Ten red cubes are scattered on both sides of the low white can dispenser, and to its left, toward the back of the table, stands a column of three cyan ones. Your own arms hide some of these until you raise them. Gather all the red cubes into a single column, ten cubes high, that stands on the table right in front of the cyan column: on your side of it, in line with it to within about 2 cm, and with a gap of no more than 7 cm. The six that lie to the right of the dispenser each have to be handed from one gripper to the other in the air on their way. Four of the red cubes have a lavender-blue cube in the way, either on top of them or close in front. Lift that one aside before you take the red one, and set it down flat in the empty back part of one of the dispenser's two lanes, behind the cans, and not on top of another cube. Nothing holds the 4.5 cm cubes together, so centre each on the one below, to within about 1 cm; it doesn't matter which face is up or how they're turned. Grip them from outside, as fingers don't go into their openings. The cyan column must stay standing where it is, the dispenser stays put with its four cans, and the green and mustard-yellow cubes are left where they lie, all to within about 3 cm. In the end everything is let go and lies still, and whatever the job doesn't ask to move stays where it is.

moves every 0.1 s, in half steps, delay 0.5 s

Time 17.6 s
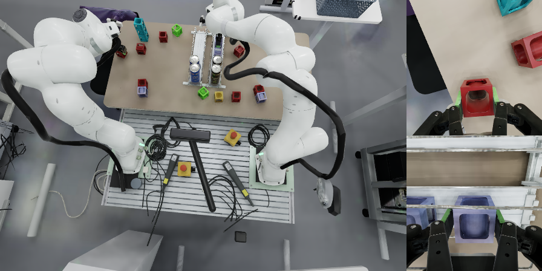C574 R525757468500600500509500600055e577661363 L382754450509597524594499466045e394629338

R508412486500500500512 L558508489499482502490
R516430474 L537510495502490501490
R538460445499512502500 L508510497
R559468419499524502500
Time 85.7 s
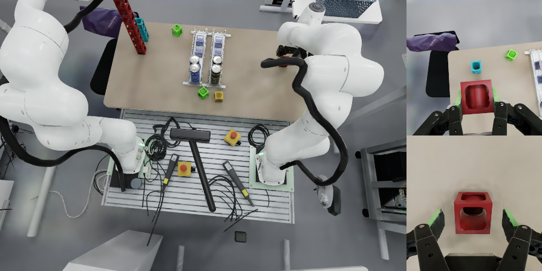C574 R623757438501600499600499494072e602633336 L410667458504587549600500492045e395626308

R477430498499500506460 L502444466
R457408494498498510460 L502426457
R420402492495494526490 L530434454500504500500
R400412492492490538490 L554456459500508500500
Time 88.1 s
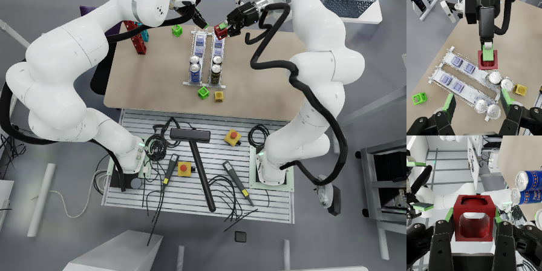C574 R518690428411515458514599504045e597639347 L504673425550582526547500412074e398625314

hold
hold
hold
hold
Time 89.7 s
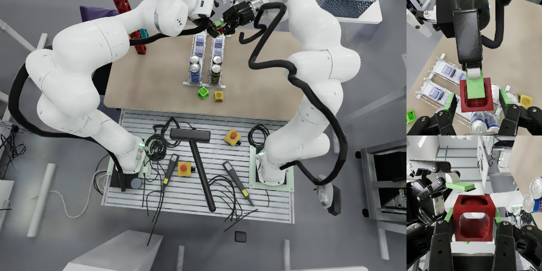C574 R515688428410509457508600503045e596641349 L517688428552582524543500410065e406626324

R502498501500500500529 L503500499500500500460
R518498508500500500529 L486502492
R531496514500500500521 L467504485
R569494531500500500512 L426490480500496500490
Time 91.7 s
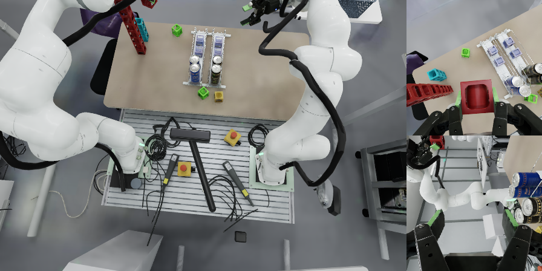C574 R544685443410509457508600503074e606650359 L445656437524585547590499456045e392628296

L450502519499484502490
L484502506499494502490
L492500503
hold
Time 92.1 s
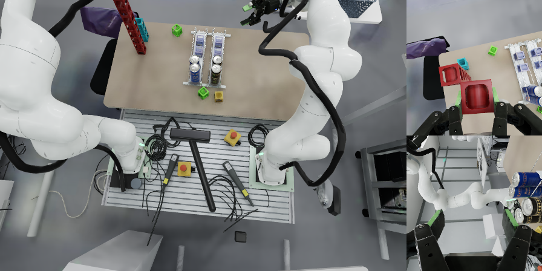C574 R544685443410509457508600503074e606650359 L419650445510586550598499482045e393627298

hold
hold
L499502517
L501504536
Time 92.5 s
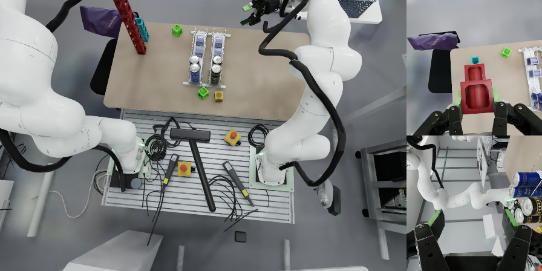C574 R544685443410509457508600503074e606650359 L410651448504587550600500492045e394627301

L503514552
L503520552
L499520526
L499518506
L500510496503500499529
L499506497503500499529
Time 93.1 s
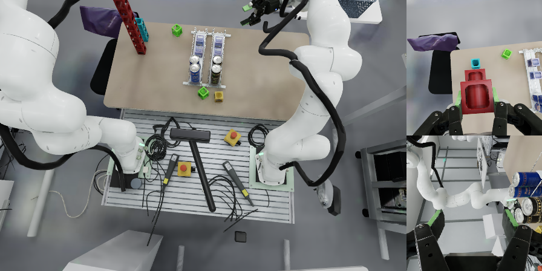C574 R544685443410509457508600503074e606650359 L410652453504587549600500492045e395626304

L500502500501500498529
L501500498500500500521
L500486491500500500511
L499472482
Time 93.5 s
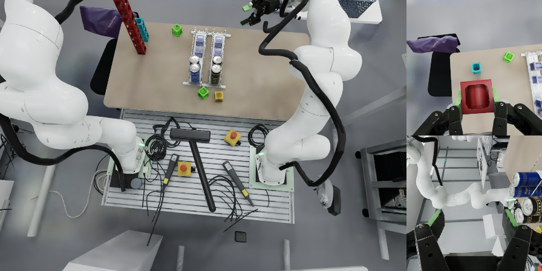C574 R544685443410509457508600503074e606650359 L410656458504587549600500492045e395626309

L499450462
L502440452
L521454424
L538478405
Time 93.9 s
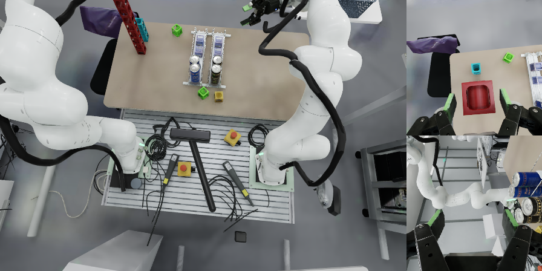C574 R544685443410509457508600503074e606650359 L410656458504587550600500492073e395626308

L551498392
L549502393
L534504425
L523504453
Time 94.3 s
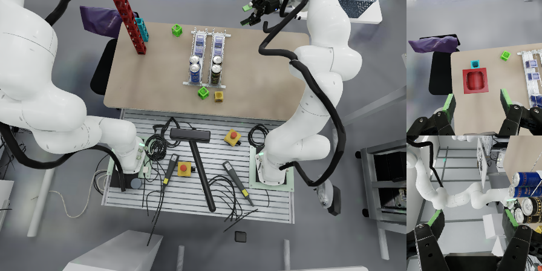C574 R544685443410509457508600503074e606650359 L411646450505587550600499492074e394627302

L506504487
L504504495
hold
hold
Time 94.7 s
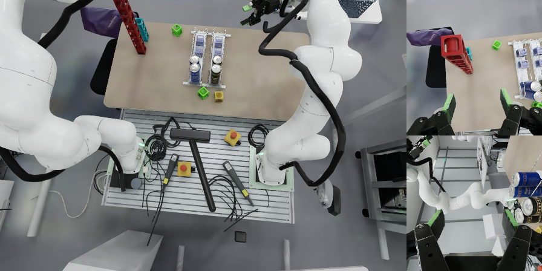C574 R544685443410509457508600503074e606650359 L420644429504587550600500492074e394630287

hold
hold
hold
hold
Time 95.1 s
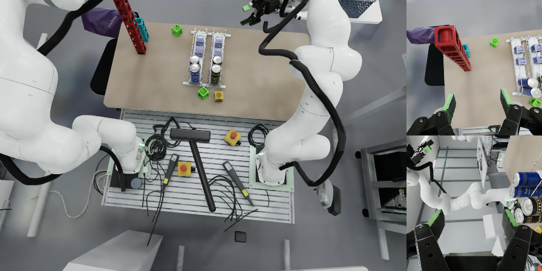C574 R544685443410509457508600503074e606650359 L422644425504587550600500492074e393632283

hold
hold
hold
hold
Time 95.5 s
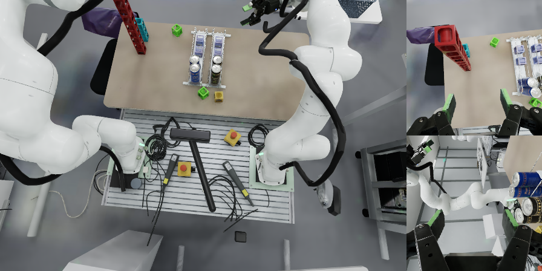C574 R544685443410509457508600503074e606650359 L422644425504587550600500492074e393632283

hold
hold
hold
hold
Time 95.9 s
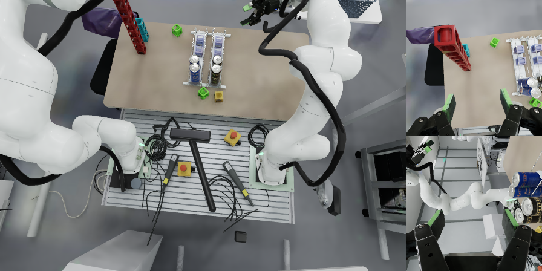C574 R544685443410509457508600503074e606650359 L422644425504587550600500492074e393632283

done
